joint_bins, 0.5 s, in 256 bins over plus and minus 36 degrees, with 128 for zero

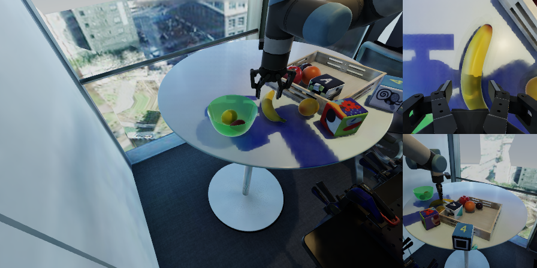R joints -182 -70 105 -126 -90 32, 570 114 63, 0 0 -100, -56 -83 0, 54. Camera 150 525 463, 66 -24 -72, -42 -90 -9

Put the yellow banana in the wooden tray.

128 136 133 116 128 128 161
